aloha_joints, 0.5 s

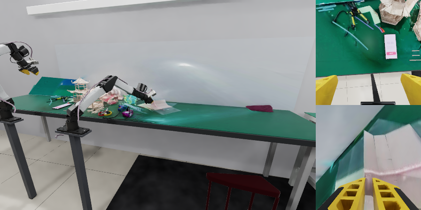R joints -26 148 116 5 1 31, 624 -619 70, 79 -40 -46, -60 -65 -46, 8. L joints 14 76 99 -83 5 12, 276 360 323, 51 3 -86, 0 -100 -3, 94. Camera -635 -1057 429, 92 28 -29, 29 -96 0
[0.236, 1.326, 1.724, -1.441, 0.096, 0.215, 1.00, -0.455, 2.585, 2.016, 0.091, 0.015, 0.545, 0.09]

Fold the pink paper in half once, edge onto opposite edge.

[0.236, 1.326, 1.724, -1.441, 0.096, 0.215, 1.00, -0.605, 2.552, 1.757, 0.549, -0.410, 1.068, 0.00]
